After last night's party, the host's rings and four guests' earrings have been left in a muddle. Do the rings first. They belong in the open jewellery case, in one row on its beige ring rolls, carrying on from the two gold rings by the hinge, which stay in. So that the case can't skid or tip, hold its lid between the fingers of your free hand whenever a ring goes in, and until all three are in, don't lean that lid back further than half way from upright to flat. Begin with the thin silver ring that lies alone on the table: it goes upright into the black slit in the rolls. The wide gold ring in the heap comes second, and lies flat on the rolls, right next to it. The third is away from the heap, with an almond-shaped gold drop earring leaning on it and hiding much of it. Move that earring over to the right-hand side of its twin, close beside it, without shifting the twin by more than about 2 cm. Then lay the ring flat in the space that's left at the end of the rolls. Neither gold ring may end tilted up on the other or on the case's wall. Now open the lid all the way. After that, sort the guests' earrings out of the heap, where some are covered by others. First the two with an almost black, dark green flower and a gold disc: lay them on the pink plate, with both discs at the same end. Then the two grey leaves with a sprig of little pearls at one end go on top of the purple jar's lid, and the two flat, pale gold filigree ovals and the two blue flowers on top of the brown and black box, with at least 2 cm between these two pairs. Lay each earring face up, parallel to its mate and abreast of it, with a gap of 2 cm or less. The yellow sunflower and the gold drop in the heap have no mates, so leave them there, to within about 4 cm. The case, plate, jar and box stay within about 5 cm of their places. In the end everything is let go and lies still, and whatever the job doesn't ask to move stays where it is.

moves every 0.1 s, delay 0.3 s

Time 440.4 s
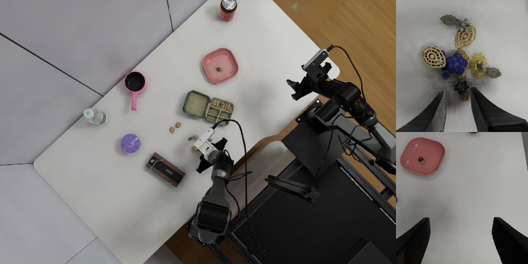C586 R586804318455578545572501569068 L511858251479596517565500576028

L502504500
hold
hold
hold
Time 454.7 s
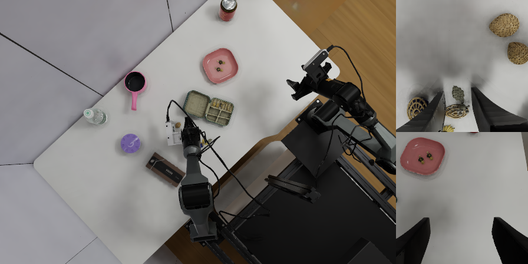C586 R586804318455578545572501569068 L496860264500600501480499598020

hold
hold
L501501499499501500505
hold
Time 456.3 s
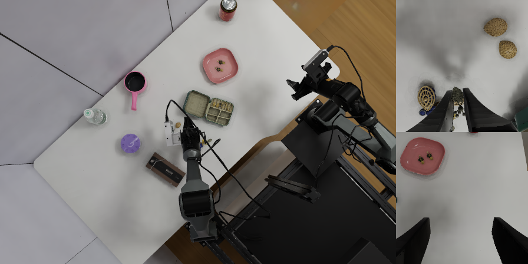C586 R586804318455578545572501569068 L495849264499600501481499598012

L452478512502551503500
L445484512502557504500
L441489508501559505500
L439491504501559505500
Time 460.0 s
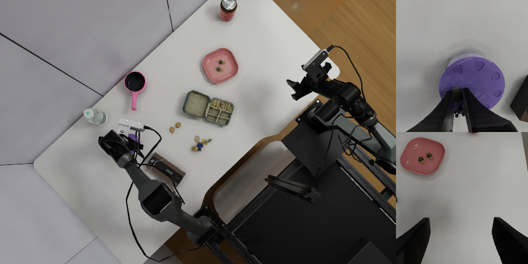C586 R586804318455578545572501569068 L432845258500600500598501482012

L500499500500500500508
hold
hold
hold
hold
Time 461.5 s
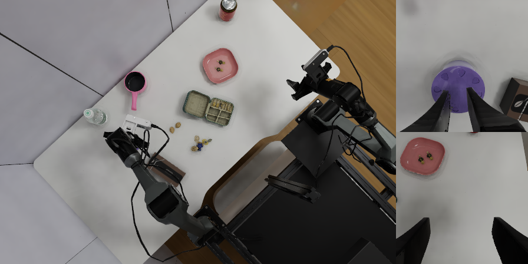C586 R586804318455578545572501569068 L443838263498600503596503471020

L569503508499524501500
L568503501499523501500
L566503498499523501500
L565504491498524501500
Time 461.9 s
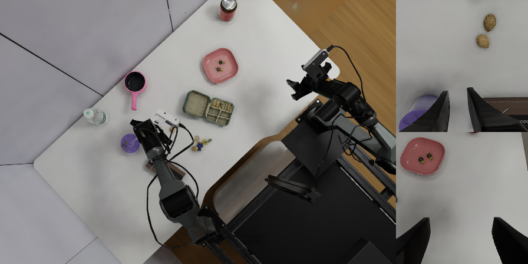C586 R586804318455578545572501569068 L470838268500600503583502444023

L566504487498525501500
L563506482498526501506
L559508480499527501506
L547520483500520501500
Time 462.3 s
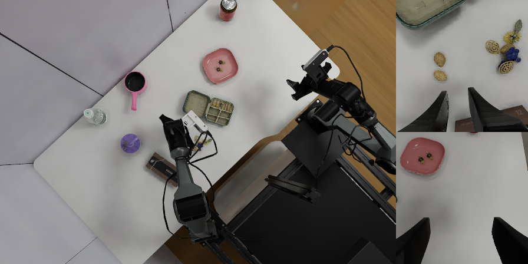C586 R586804318455578545572501569068 L490838267501600501568500426024

L537532488500511501500
L525538494500504501500
L517540498
L510534498
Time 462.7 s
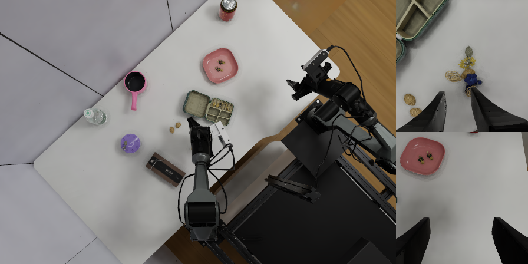C586 R586804318455578545572501569068 L509843262501600501547500412029

L505527498
L502517497
L499512497
L498509496
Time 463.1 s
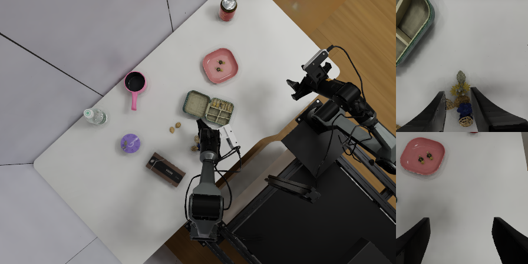C586 R586804318455578545572501569068 L513852262501600502547501412029

L497508495
L498508495
L497508495
L498507496
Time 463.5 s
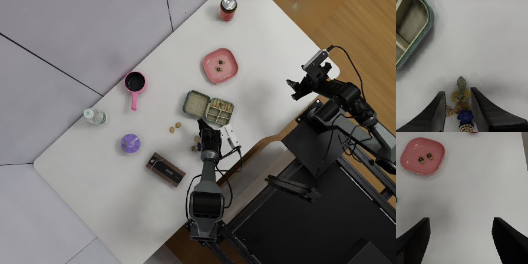C586 R586804318455578545572501569068 L514852263501600502548501412029

L499504498
L499502499
hold
hold
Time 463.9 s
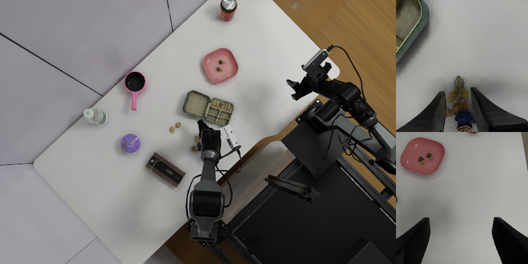C586 R586804318455578545572501569068 L513854261500600500547500412029

hold
L502504500500503500500
L504509500500506501500
L504512500500505500500
L503512500500504500500
L501511500
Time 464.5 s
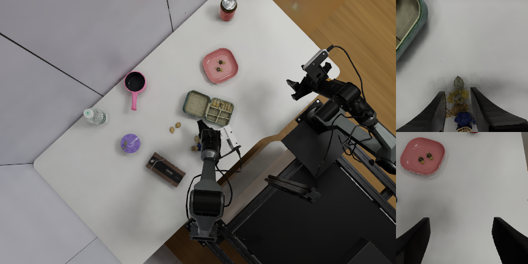C586 R586804318455578545572501569068 L513855261500600500546500411029

L501510500
L501506500
L501503500
hold
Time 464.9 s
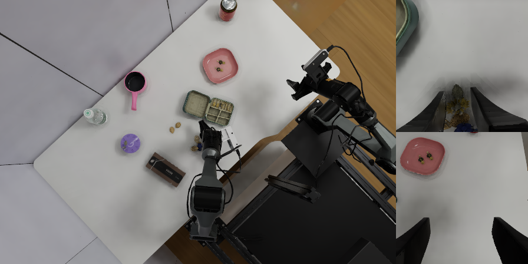C586 R586804318455578545572501569068 L514859261500600500544500410029

hold
L501501501500501500479
L501501500500501500479
L500501500500501500489
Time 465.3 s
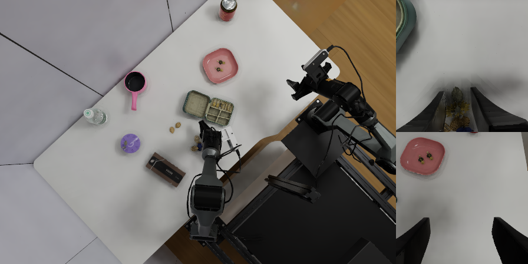C586 R586804318455578545572501569068 L514860261500600500544500410024

hold
hold
hold
L500501501500500500504
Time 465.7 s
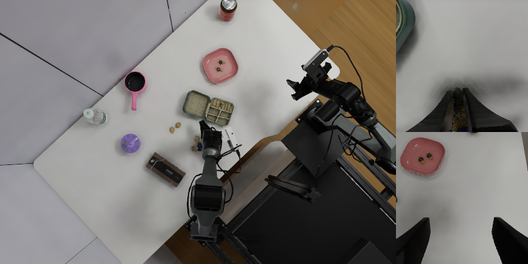C586 R586804318455578545572501569068 L514860261500600500543500410012

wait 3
L500496502502500500500
L500491503
L500485504503500500500
L501479505504500500500
L501463505504499499500
L501450503
L497443502
L494442501
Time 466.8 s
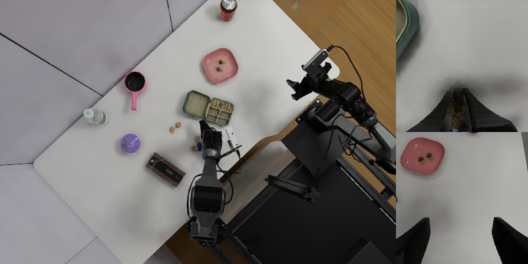C586 R586804318455578545572501569068 L514857262500600503543503410012

L477455505499490500500
L461467510499480499500
L443478512500471499500
L433485512500467498500
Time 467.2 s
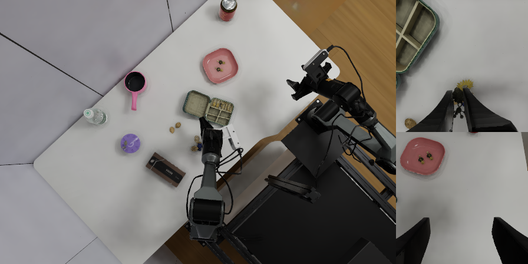C586 R586804318455578545572501569068 L510841265499600505546504411012

L429491507499466498500
L429493503499467498500
L428493497499467498500
L427493492499467498500
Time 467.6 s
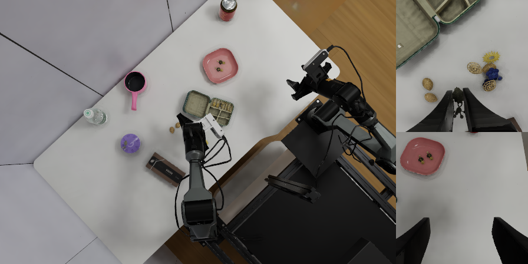C586 R586804318455578545572501569068 L488838269498600505573505432012

L427493486500467498500
L428493482500467498500
L435493479500470498500
L442493477500473498500
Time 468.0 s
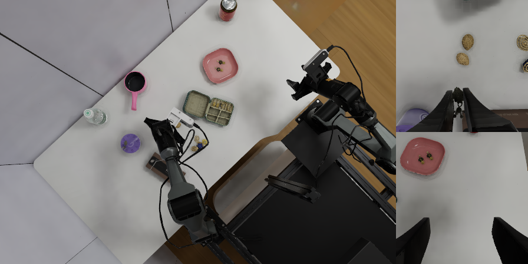C586 R586804318455578545572501569068 L466838268497600504591505458012

L456495479500479497500
L466497483499482497500
L481501490498489496500
L490503495498494496500
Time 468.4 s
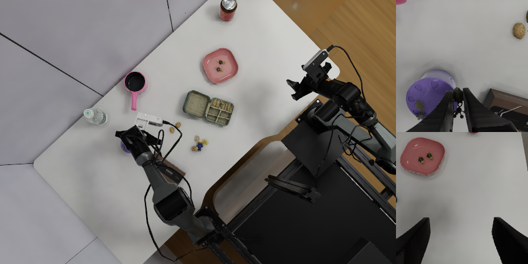C586 R586804318455578545572501569068 L443839260496600503599505489012

L498500498499497497500
L501496499500498498500
L502492500
L502491500
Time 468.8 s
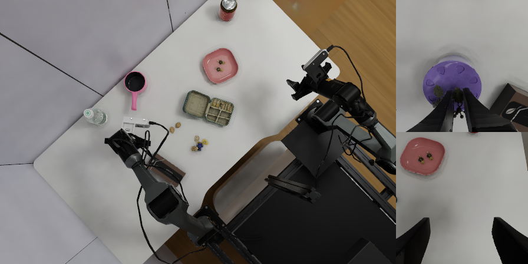C586 R586804318455578545572501569068 L439842258498600500600502495012

L502491500
L503491500
L502492500
L501494500
L500494500
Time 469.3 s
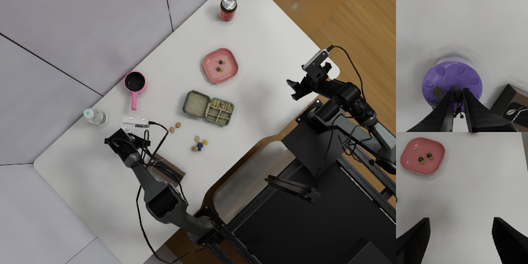C586 R586804318455578545572501569068 L439842258499600500600501495012

L500495500
L500497500
hold
hold
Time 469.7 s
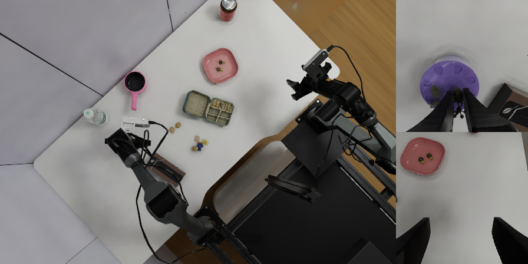C586 R586804318455578545572501569068 L439841258499600500600501496012

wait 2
L498504498506505499500
L496508495512509499500
L495511495514512499500
L494512497514511500500
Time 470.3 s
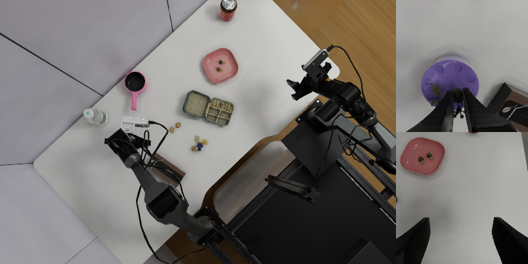C586 R586804318455578545572501569068 L440840258500600501600500496012

L496511500509508501500
L498511501505505501500
L499508502502502501500
L499505501
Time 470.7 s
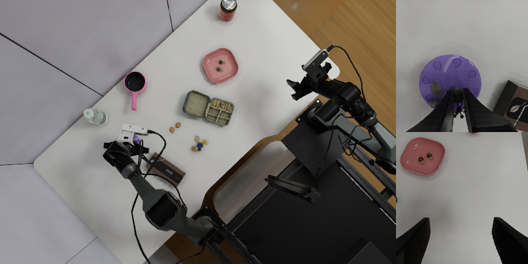C586 R586804318455578545572501569068 L438844256503599515599499486012

L499504501
L500504500
L500505500
L500504500
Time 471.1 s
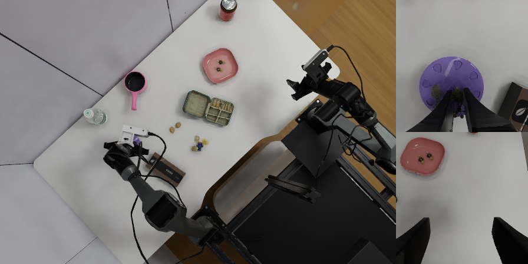C586 R586804318455578545572501569068 L438844256503599517599500485012

L500504500
L500503500
L500502500
hold
L501502500
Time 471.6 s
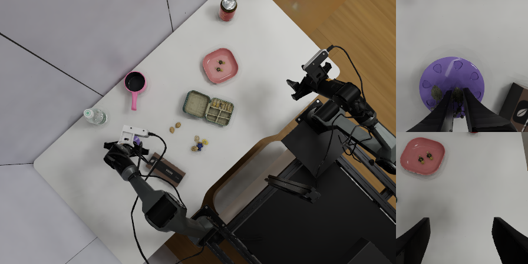C586 R586804318455578545572501569068 L438845256502599517599501484012

hold
hold
L500501500500500500514
L500501500500500500508
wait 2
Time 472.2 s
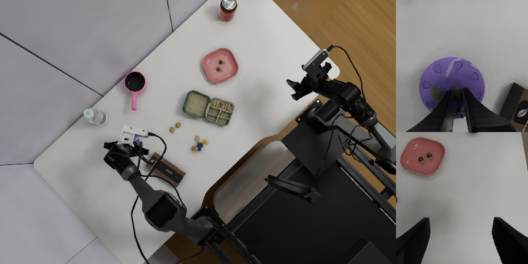C586 R586804318455578545572501569068 L438845256502599517599501484016

hold
hold
hold
hold
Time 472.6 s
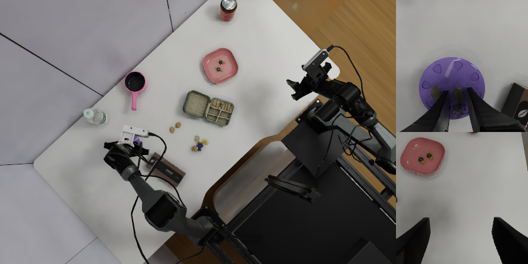C586 R586804318455578545572501569068 L438845256502599517599501484020

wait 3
L500492499
L500484499501500501500
L517481496499490499500
L534480494498479498500
L556485486496466495500
L567490479495458495500
L564495474496455497500
L557496473497455498500
L551498477498452499500
